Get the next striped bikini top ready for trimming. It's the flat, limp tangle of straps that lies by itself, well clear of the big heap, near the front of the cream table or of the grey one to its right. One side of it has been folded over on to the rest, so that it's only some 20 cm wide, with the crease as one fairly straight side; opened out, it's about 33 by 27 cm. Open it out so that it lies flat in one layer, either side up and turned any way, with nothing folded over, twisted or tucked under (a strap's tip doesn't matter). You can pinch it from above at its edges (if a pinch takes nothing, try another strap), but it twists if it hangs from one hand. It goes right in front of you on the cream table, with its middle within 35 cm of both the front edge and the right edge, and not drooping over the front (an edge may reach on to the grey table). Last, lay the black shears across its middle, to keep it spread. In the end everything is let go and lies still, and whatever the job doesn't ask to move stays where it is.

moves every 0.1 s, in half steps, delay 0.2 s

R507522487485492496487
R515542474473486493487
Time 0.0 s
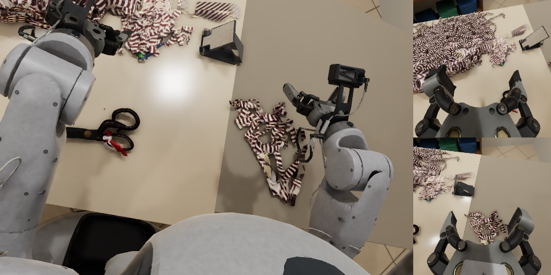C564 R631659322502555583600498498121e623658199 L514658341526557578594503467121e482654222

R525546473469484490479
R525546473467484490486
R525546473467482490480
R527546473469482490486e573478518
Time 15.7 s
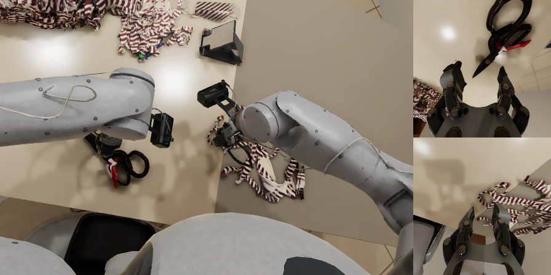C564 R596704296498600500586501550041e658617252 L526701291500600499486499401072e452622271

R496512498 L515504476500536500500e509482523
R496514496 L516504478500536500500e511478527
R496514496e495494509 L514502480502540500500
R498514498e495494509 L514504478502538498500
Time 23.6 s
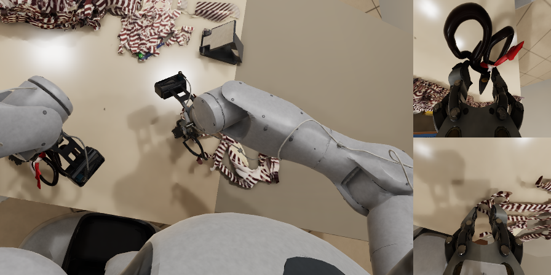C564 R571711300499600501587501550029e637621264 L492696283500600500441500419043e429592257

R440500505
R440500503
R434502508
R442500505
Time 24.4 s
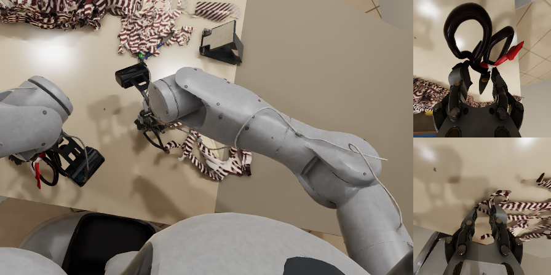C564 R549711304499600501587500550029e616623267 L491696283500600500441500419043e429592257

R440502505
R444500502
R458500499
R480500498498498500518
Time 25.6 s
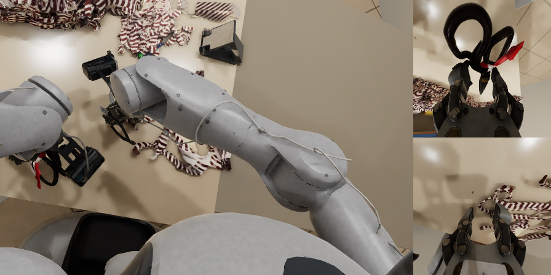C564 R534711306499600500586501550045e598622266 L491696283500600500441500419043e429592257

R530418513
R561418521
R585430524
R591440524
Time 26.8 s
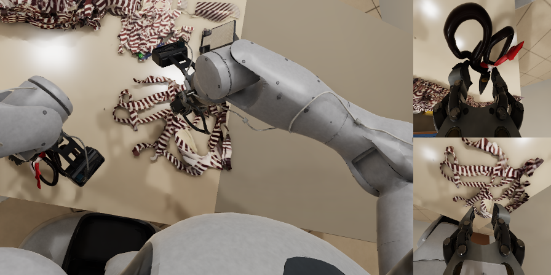C564 R567688309498600500588502547040e634607271 L492696283500600500441500419043e429592257

R580490513502506498500
R578490511
R576490509502504500500
R572492510
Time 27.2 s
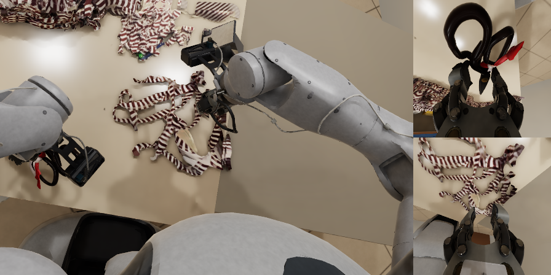C564 R581687310498600500589502545036e644603267 L492696283500600500441500419043e429592257

R547494509
R539494506502504498494
R537494506500504498494e517476492
R539496508500502498495e517476492
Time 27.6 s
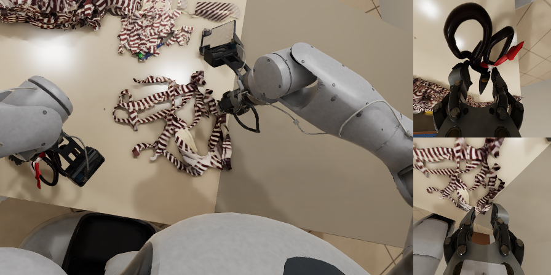C564 R591686311498600500590502543036e652601264 L492696283500600500441500419043e429592257

R533494510
R527496507502502500500
R523496503
R519496504
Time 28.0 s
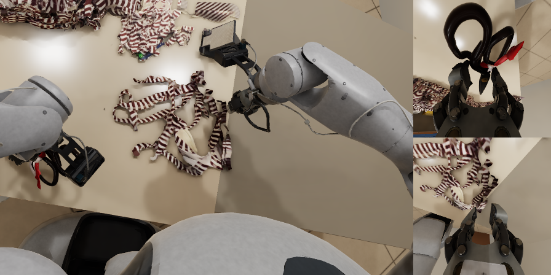C564 R597685311498600500591502542030e655598262 L492696283500600500441500419043e429592257

R519496504
R519496504e506480497
R517498504502502498500e506480499
R513496507
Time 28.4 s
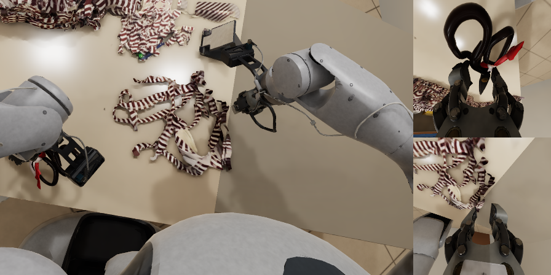C564 R600685311498600500591502542030e657598261 L492696283500600500441500419043e429592257

R506498503
R504498504
R504498504
R502498504
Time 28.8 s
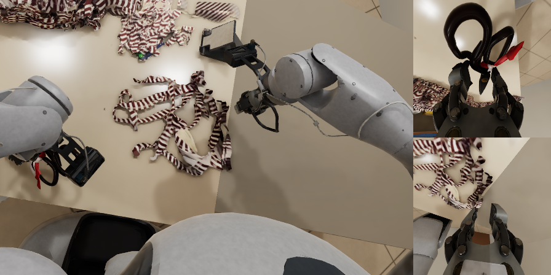C564 R602685312499600500591501542030e658595260 L492696283500600500441500419043e429593258

R502498504
R502498504
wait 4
R526496501502504502500 L529502507
R553492502506506503500 L558502515
R569490502508506503500 L577502523
R544492501504504502500 L546502517
R542492501504504502500 L546502517
R553490502506504503500 L557504520
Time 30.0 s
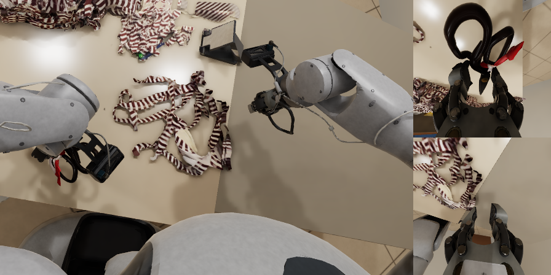C564 R611683313497600505592501538030e663594255 L501696285500600500441500419043e435597266

R569490502506508503500 L575502523
R542494499504504502500 L546502517
R540494501504504502500 L546502517500498500490
R550490500506504503500 L559502519e551510544
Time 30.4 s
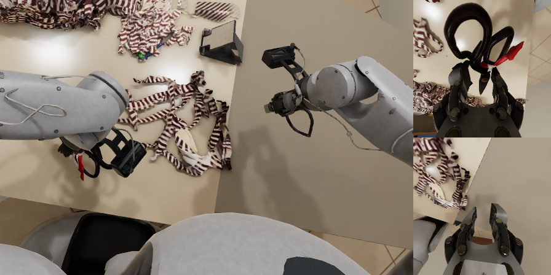C564 R621682313496600508594501535030e669593248 L512696287500600500441500419043e443601274

R569488502508508503500 L577500523e564512549
R542492501504504502500 L544502517
R542494501504504502500 L544504515
R553492502506504503500e520508461 L559504519
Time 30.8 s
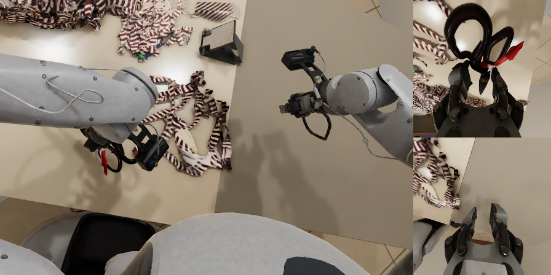C564 R631680313495599513595501531030e674592242 L523697290500600499442499418043e452603281

R569488502508508503500e523510453 L577500523
R542496499504506502500 L546500517
R516500498 L546500517502498498490
L559504519
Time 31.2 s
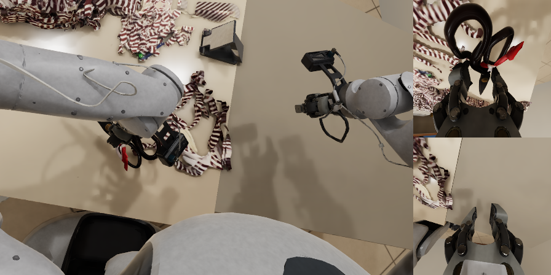C564 R641678314494598517596501528030e677593236 L534697293500600499442499418043e462606286

L577502521
L548500515
L546500517e550494518
L559502519500498502490e565494519
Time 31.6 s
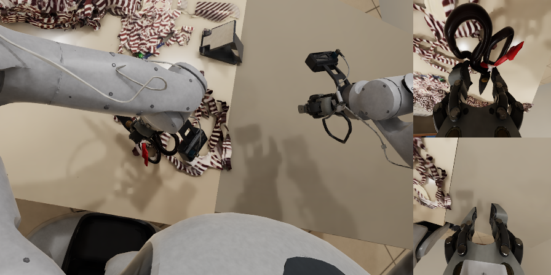C564 R643678314494598518596501527030e678593235 L544698296500600499443500418042e470608289

L575502523
L546502515
L546504515
L559508519500498500490
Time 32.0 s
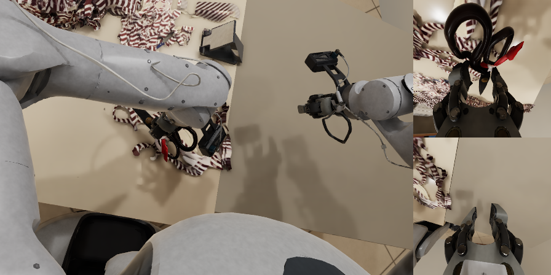C564 R642678314494598518596501528030e678593235 L556698299500600499443499418042e483608292

L571508518
L562518515
L552526510
L541528509e552506494
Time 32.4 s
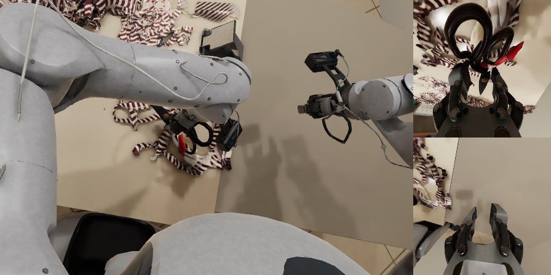C564 R642678314494598518596501528030e678593235 L567699303500600500444500417042e494609293

L533524508e544502495
L519514508
L507514505
L500520502
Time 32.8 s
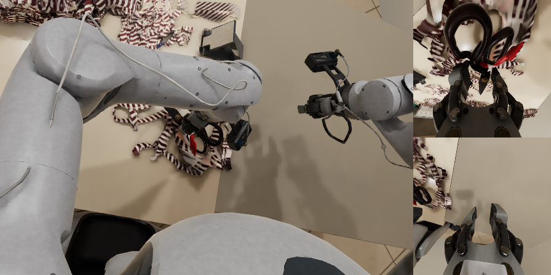C564 R642678314494598518596501528030e678593235 L575704304500600499444499417042e503611291

L500522498
L502518498
L502514498
L500514500
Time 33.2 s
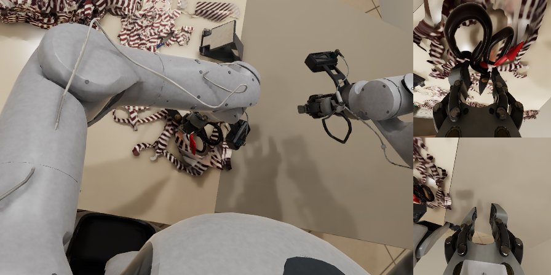C564 R642678314494598518596501528030e678593235 L575707305500600500444500417042e504612291

L500516500
L500516498
L500510498e508494501
L502506498e506492503
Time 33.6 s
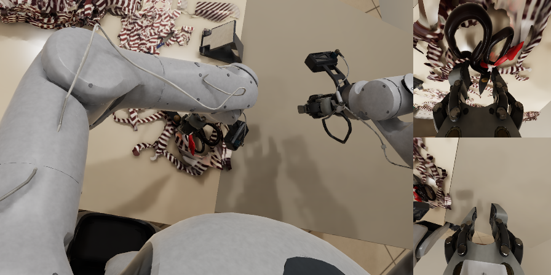C564 R642678314494598518596501528030e678593235 L575709305500600500444500417042e505613290

hold
hold
hold
hold
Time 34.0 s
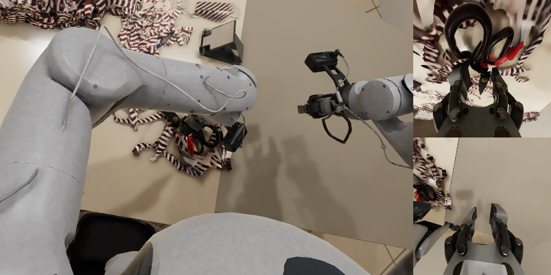C564 R642678314494598518596501528030e678593235 L575710304500600499444499417042e506612290

hold
hold
hold
hold
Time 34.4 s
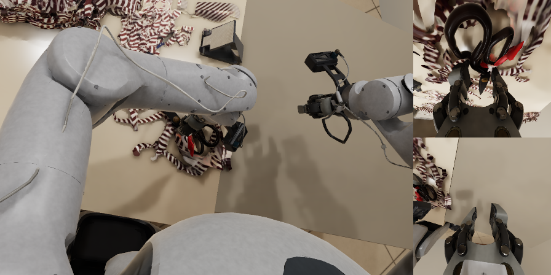C564 R642678314494598518596501528030e678593235 L575710305500600499444499417042e506612290

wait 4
L500500500500500500518
L500500500500500500518
L500500500500500500516
hold
hold
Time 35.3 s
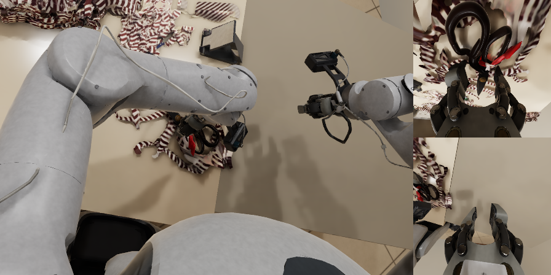C564 R642678314494598518596501528030e678593235 L575710305500600500444500417057e506612290

hold
hold
L498466500
L498430500
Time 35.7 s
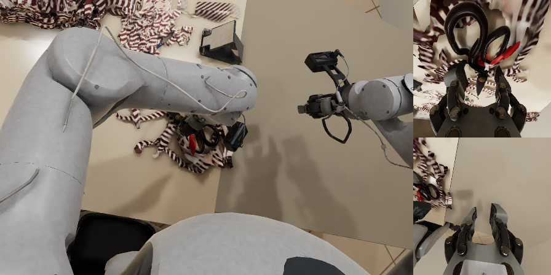C564 R642678314494598518596501528030e678593235 L575710305500600500444500417059e506612290

L476430503
L450452502
L430466500
L453478497
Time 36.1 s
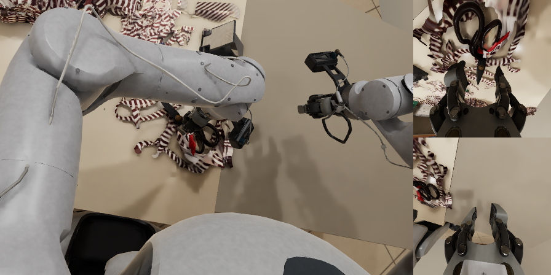C564 R642678314494598518596501528030e678593235 L572700305500600500444500417059e501607293

L454476499
L443470497
L432466500
L455476497
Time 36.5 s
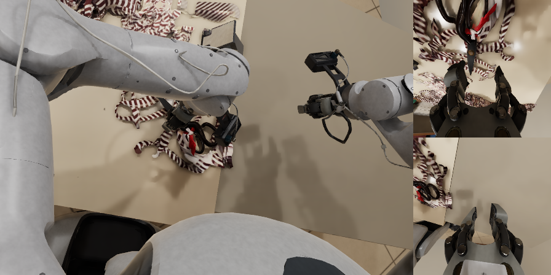C564 R642678314494598518596501528030e678593235 L561694305500600499444499417059e489603295

L455476497
L443470497
L434466500
L454476499
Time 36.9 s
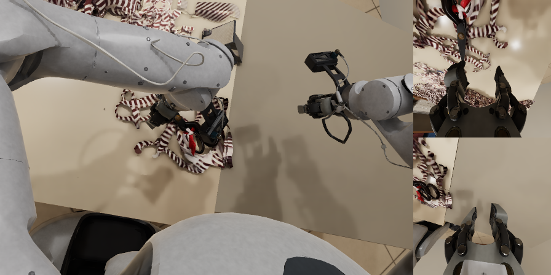C564 R642678314494598518596501528030e678593235 L551689305500600500444500417059e478599294

L461482496
L463482496
L463484496e469472492
L471486497e477474495
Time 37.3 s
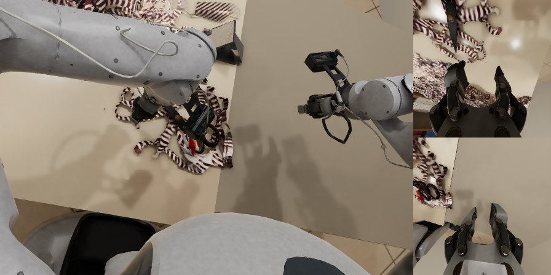C564 R642678314494598518596501528030e678593235 L542684305500600500444500417059e469595293

L475488497
L481492496
L483494496
L485494496
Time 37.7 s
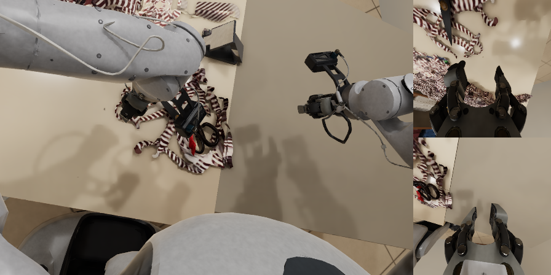C564 R642678314494598518596501528030e678593235 L536682305500600500444500417059e464591291

L485492496
L485492496
L490496497
L494498497
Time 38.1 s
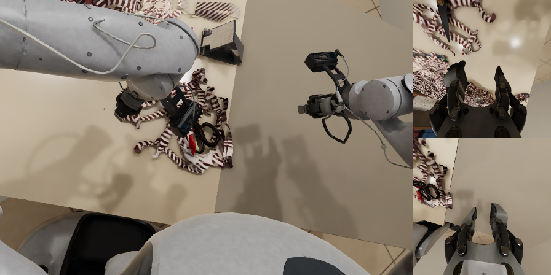C564 R642678314494598518596501528030e678593235 L534681305500600500444500417059e462590290

L497500494e500488502
L498500496e500488502
hold
L502500496
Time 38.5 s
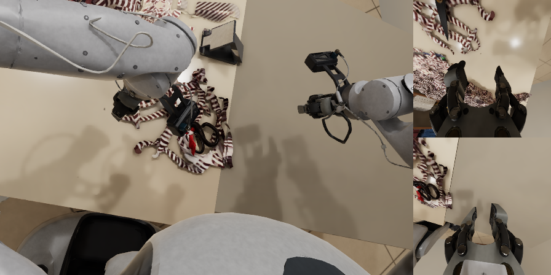C564 R642678314494598518596501528030e678593235 L533680305500600500444500417059e461589290

L499500494
hold
hold
hold
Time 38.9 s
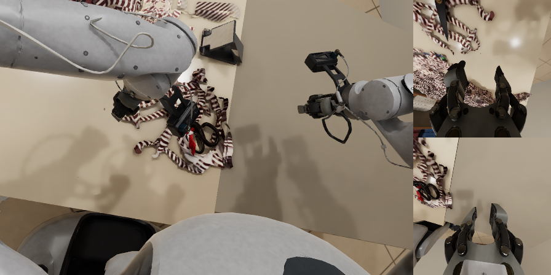C564 R642678314494598518596501528030e678593235 L533680304500600500444500417059e461588290

hold
hold
hold
hold
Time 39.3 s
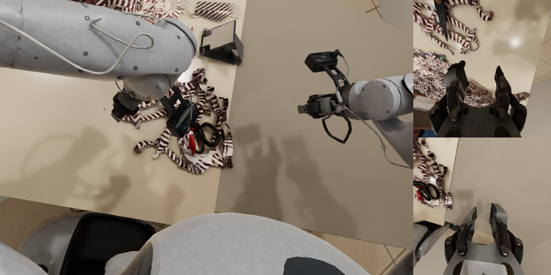C564 R642678314494598518596501528030e678593235 L533680304500600500444500417059e461588290

hold
hold
hold
hold
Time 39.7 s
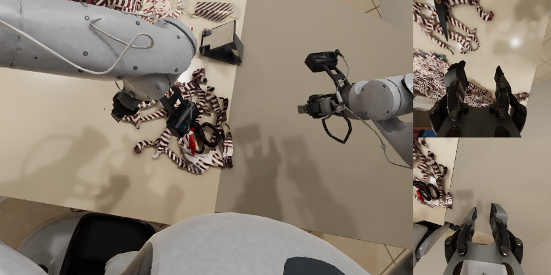C564 R642678314494598518596501528030e678593235 L533680304500600500444500417059e461588290

hold
hold
hold
hold
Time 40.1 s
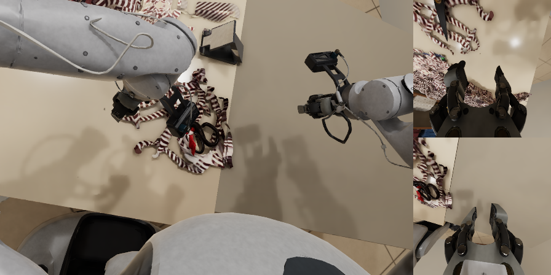C564 R642678314494598518596501528030e678593235 L533680304500600500444500417059e461588290

done
